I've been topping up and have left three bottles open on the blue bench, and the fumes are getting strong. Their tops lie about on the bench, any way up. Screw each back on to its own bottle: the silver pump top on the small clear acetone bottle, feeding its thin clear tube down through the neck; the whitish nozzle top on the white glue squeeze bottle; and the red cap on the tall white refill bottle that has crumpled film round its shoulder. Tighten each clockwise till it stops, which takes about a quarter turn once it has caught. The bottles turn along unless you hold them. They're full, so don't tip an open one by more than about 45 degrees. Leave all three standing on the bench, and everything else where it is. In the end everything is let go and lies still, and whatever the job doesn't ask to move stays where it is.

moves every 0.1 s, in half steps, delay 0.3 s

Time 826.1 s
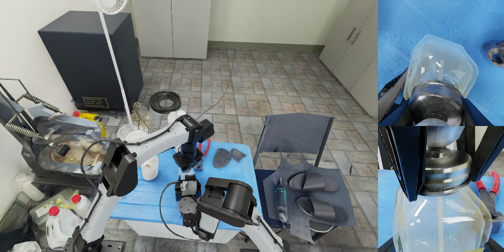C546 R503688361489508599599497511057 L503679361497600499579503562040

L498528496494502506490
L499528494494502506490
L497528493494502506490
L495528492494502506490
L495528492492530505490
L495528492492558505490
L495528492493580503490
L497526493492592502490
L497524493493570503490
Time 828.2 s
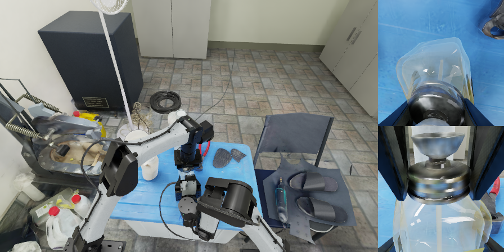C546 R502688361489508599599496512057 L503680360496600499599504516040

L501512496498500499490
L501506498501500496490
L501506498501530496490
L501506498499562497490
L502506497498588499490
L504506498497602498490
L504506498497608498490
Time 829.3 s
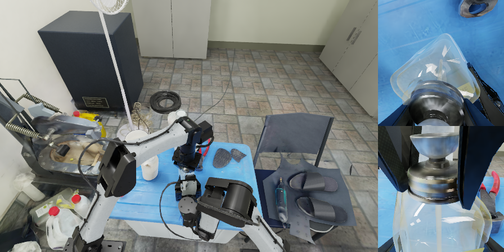C546 R503688361489508599599498511057 L502680360497600501593504465040

L501506498496584499490
L501506496497604501490
L501506496497616501490
L501506496497622501490
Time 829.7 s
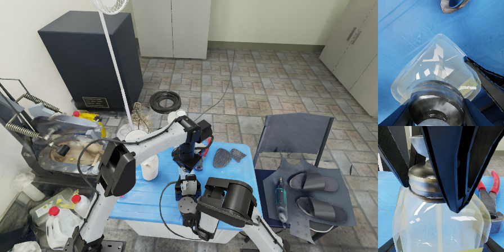C546 R503688361489508599599499511056 L502680360498600501580502440040

L499506494498626503490
L498506492498598503490
L498508492498566503490
L498506489497540505490
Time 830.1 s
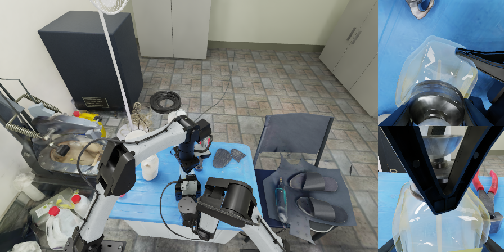C546 R503688361490507599600500510055 L502680361500600501544501410040

L498506489497528505490
L498506489497524505490
L498506489497522505490
L498506489497522505490
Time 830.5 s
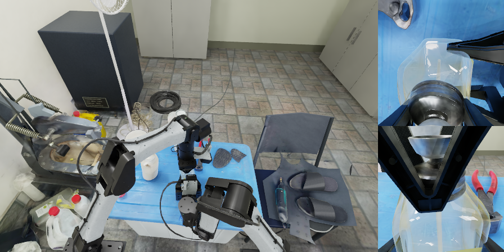C546 R503688361491507599600499510055 L502680361501600501520501402039

L498506489497522505490
L498506489497522505490
L499508487497522505490
L498508489497520505490
L498508489497520505490
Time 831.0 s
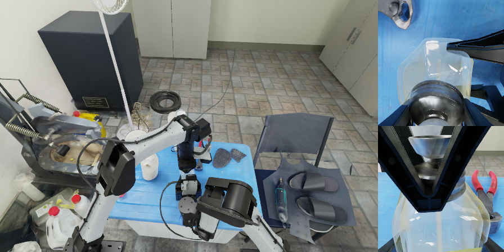C546 R503688361491507599600499510055 L502680361501600501519501402039

L498508489497520505490
L498508489497552505490
L499508487498584506490
L499508487498582506490
L497508486498568506490
R496502499 L495508485499554509490
R496502499 L495508485499548509490
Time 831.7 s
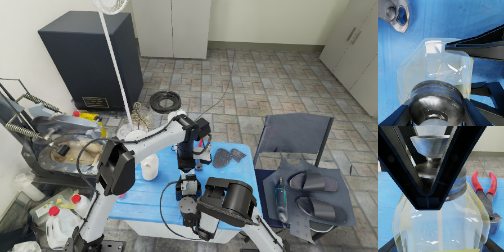C546 R503687361490507599599498510054 L502680362502600500509500400040

R496504499 L494508484499546509490
R496504499 L494508484499544509490
R496502499 L494508484499542509490
R496502499 L494508484499540509490
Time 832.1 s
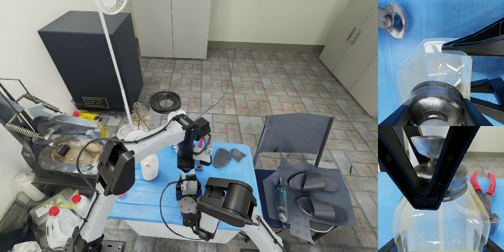C546 R504687361491507599600497509054 L502680362503600500502500400040

R496502499 L494508484499538509490
R494500498 L494508484499538509490
R496500499 L494508484499536509490
R496500499 L493508486499536509490
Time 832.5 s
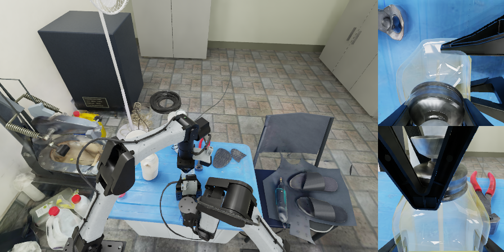C546 R504687361491507599600497509054 L502680362503600500499500400040

R496500499 L494508484499536509490
R496500499 L496506488500528507490
R496500499 L497504491499520504490
R496500499 L497502493501512503514
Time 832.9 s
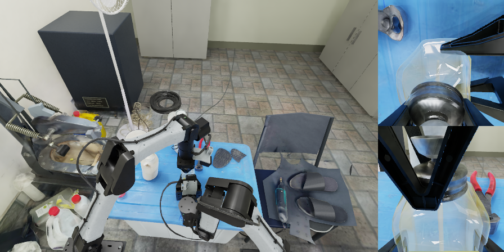C546 R504687361491507599600497509054 L502680362503600500498500400040

R496500499 L499502497499504502514
R496500499501498503540 L499494497500502500513
R507502500501506503540 L503482507501490496500
R516498498502512504538 L502456504500488493506
R528486497505520510508 L499430504500488493506
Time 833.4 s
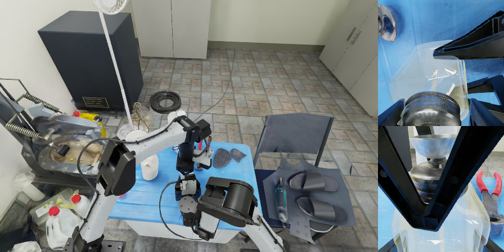C546 R501688361486509599599496514056 L502681361501600500493500400052

R533480479507522512500 L491404499505482489510
R537474462507524514500 L482386495509478487507
R538470467509526515500 L478400490509476487500
R541460460509528515500 L464388486513468480500
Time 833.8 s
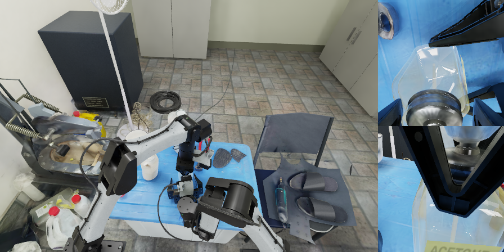C546 R498691359479512597597492522097 L502679361499600499492499400060

R544452455507530514500 L451380480518460476500
R544450450506530516500 L446386480520458477500
R532448461505530518500 L446390484524454475500
R525454476502532518500 L443402489524450475500
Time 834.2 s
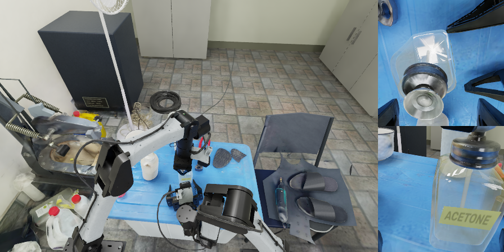C546 R497691351476513596596490525097 L498672357499600499496499400065

R520460484502532516500 L438412489522448476500
R499462494499530516493 L437408490524444475506
R482464505497526515493 L436406489526444474506
R480466513498526513495 L438412489526446474500
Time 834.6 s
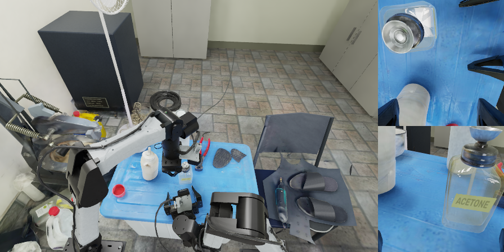C546 R496688343475516595596489527097 L489662350503600504509503400065

R469470515496522509495 L435414486526444474500
R455472514495516508495 L432414487526442474500
R454470513493516510500 L437422490522446476500
R447472511492514509495 L436424489522446476500
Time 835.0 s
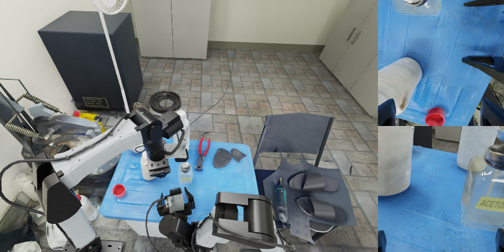C546 R489687342476522594596490527090 L479654345507599511527509404070

R444478509490512505495 L435430486521446478500
R440484508489510502500 L430434483520446480500
R436492506487508498500 L430434483521446478506
R437498505486508496500 L430436483521446478506
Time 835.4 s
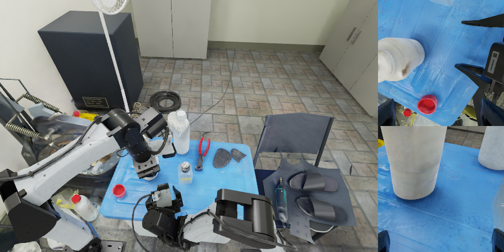C546 R477685342473531591595493531084 L471647342510597520544514411070

R435496505484506495500 L430440483521446478500
R461494508494510498500 L449448491518456480500
R462492504492508497500 L446452491519454481500
R454494501489508495500 L442452491520452480500
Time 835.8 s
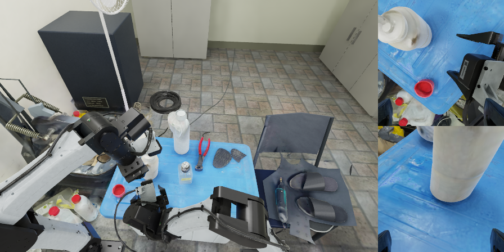C546 R464685341469542585593494536082 L463642339510596526558516420076

R437488502488506497500 L436450489521450478500
R429484495482502498500 L426444485525444476500
R436490489480500494500 L423446483525442476500
R454496494485504493500 L437456487523448479500
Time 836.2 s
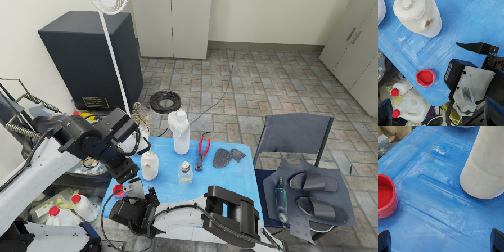C546 R452687339467556576590494544082 L455639336509594533571517432076

R464498493488504492500 L434458488523446479500
R473502494489504491500 L427460488526442479500
R479498503496508495500 L417460489528434475500
R488494511503512499500 L414458485531432475500
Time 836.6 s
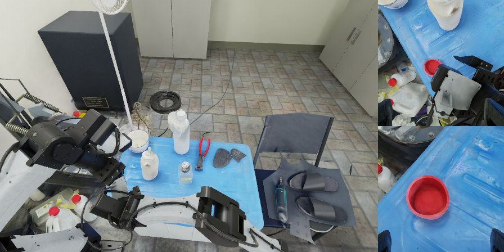C546 R440686335463568563586499551082 L445635334507591540584517448076

R501492520511514502500 L418462487534434474500
R500490526514516504500 L423466490532438476500
R496484531517518506500 L447468497529452478500
R495482533519518508500 L461464501530460479500
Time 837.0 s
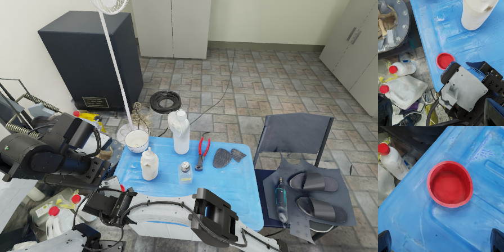C546 R436687331464577553583500556082 L434633332500588547595515473076

R493480533520518510500 L470464506531466482500
R495480533521518509500 L468466505531466482500
R498478532521516509500 L473462504533472483500
R498478529520514506500 L480462506533476486500
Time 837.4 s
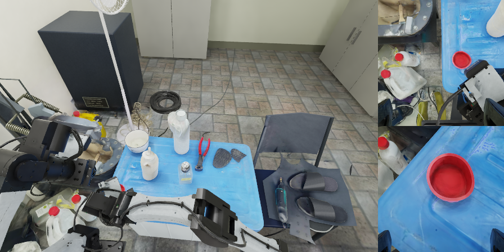C546 R437688330465578551583500556082 L423633330492586551599511497076

R501480524517510504500 L486462507532480487500
R504486519513508502500 L487462508531480489500
R506492513510504499500 L484460506531480489500
R506496506 L486460507530480491500
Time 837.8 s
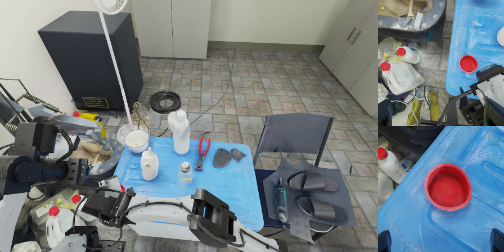C546 R436687332465575556586501552082 L418633330489585552599507510076

R506502502 L488460507530482494500
R506504499 L493460507530486494500
R507506497 L494460506528488494500
R504504498 L496460507528488494500
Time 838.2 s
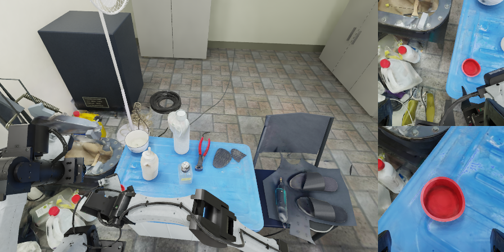C546 R436685335466571561587500549082 L416633330487584553598505517076

R504502498 L500460507527492496500
L500460507527492496500
L498460506527490496500
R499496497 L498460506528490497500
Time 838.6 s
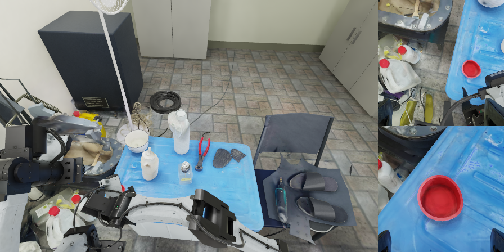C546 R436686335467571562587499549082 L415633330487584553598503519076

R498496499 L498464506523492498500
R498496499 L498472506517492496500
R498496499 L498482506509494497500
R498494499 L498490503506496499500
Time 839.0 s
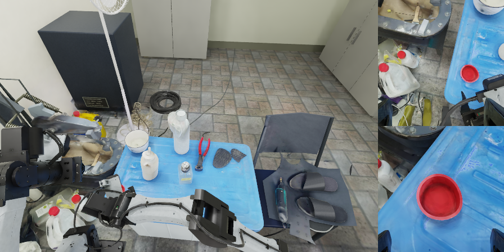C546 R436687334467571562587498549082 L415631330487580558598502520076

R498496499 L500496500
R499496497
R498496499
R498496499
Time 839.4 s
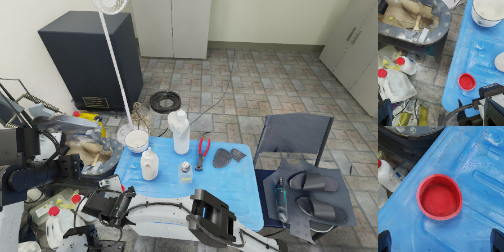C546 R436687334467571562587498549082 L415628331486577562597499523076

R491506513
R485518526
R476534544
R470558554
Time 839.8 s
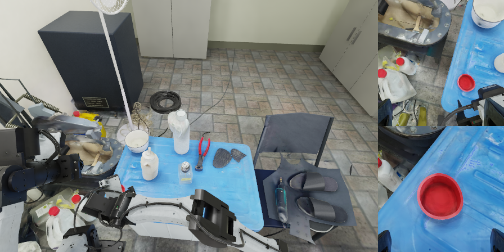C546 R436687334467572561587498550082 L415628331486577563597499523076

R476574559
R484572554498504496500
R489550536
R489528521
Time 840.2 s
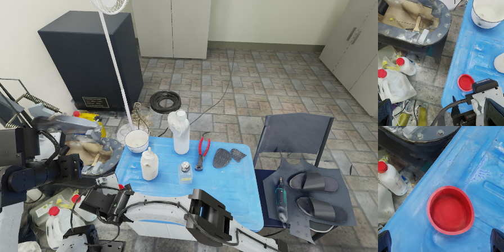C546 R432688338464571561586500551082 L415628331486577563597499523076

R494518513
R497520512
R497522512
R498522513
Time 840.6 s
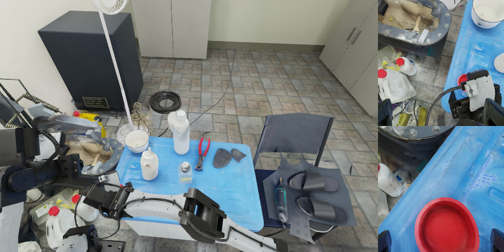C546 R431693342466572561587499550082 L415628331486577563597499523076

R498522513499500497460
R502524511499500497460
R501518510499502497460
R504514505499502497460
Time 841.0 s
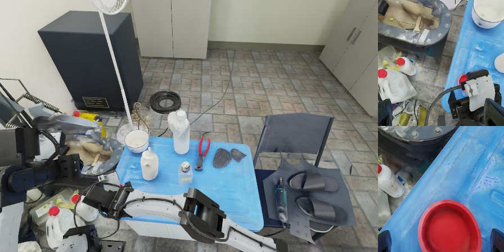C546 R430693342465572561586500550074 L415628331486577563597499523076

R505514503499500497460
R510514499499500494460
R508514498
R508514498
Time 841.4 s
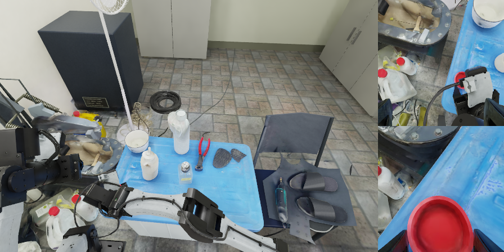C546 R429694343465571561587500550053 L415628331486577562597499523076

R510510499
R508508498
R510488499
R510468499
R514442500494500501490
R516416501492498509490
R522396500483496522490 L502500501
R532378499478494534490 L502500501503502499500
R530358498473492549490 L511500502507506497500
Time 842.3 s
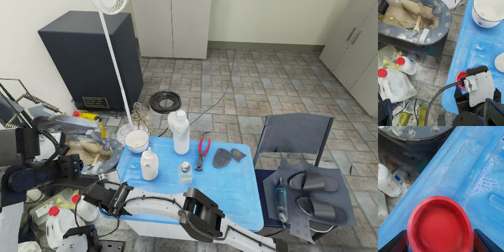C546 R431694344466573560586499550053 L415628331486577562597499523076

R517342496471492562490 L520502506512512496500
R507336493470492571490 L537506512522522493500
R508338488469492573490 L552508519528530490500
R511344483468490572490 L562504526535538490500
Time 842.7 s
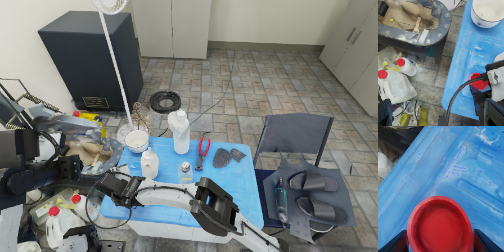C546 R441689344464579549586508551053 L416628330486576564597499522076

R514346483468490572490 L569498530541542488500
R498366484479490558490 L550492530533530490500
R501364484479490558490 L552488529533532490500
R508362481478490560490 L556486532535534490500
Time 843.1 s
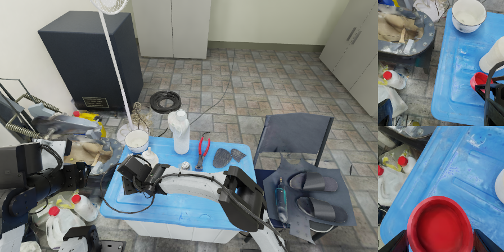C546 R449677345445576535580536547053 L422630330497568573599494509076

R509380479482490550490 L547492526530528491500
R514364485481492555490 L551490524533530490500
R515354488481490559490 L557486525538532489500
R527354484474488562490 L567490525542538487500
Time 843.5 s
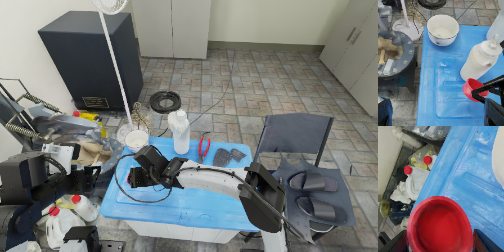C546 R454668344432569524572556541053 L430631332511557581599490493076

R528346487474488566490 L570484524546540484500
R520348487473486568490 L568478527547538483500
R515354484473484568490 L570474524549540484500
R506362487474484566490 L572472521549542484500
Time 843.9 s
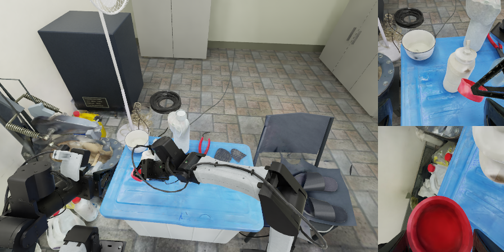C546 R460659345420558515560574532053 L438633334528544585596490474076

R503370488479484562490 L567468517546540484500
R497378486486486555490 L553468513540532486500
R494384487488486552490 L548466507536528488500
R493390488493488548490 L543468504533526490500
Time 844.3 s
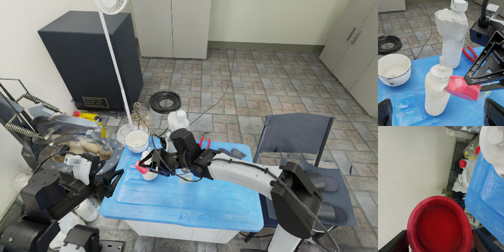C546 R464650347409540505541590516053 L447634337545526585589490456076

R494400494493488543490 L538474503527522491500
R494414494494490539490 L531478504524520492500
R494428494498490532490 L526482500519516493500
R494438494496490531490 L522484500518514495500
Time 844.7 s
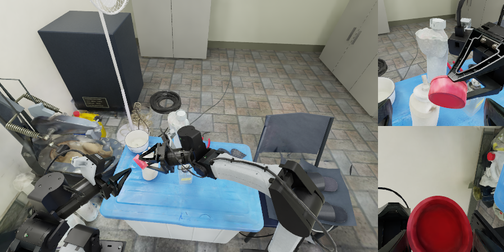C546 R464643347403524499524597507053 L453633338556513582583493444076

R494440498495492530490 L522486500516514494500
R494440498496492528490 L520492499515514495500
R496442495500494526490 L516494498512512496500
R498442492502494523490 L514492497509508497500
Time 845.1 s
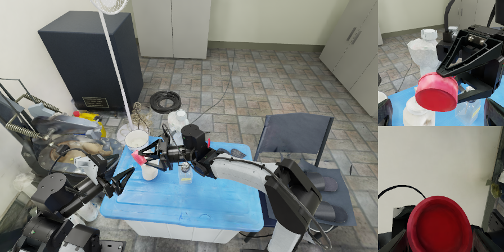C546 R463639349401513496513599501053 L456631339561506579579496439076

R499444490507494519490 L509492497507506497500
R499450490508494517490 L508494498506506499500
R501454491507496514490 L504496501
R499456490508496513490 L504496501
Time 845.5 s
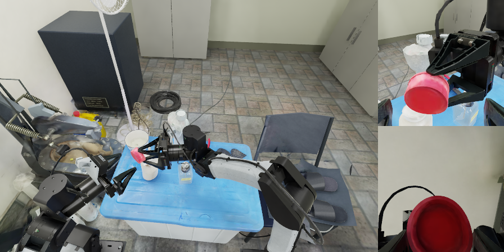C546 R462638350400507495507600496053 L458631339564502577577497436076

R502456489508496513490 L504498501
R502460489508496510490
R501466491506498509490
R502472494506498506490
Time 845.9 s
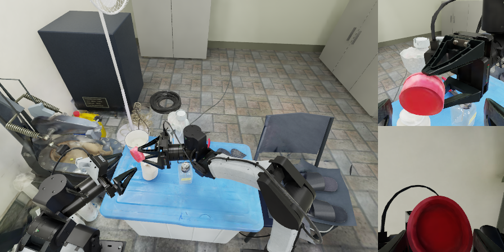C546 R462636350400505494505600496053 L459630338565501576576498435076

R502474494504500505490 L499504502
R502478494 L499504502
R502480497 L499504502
R501486498 L502504501
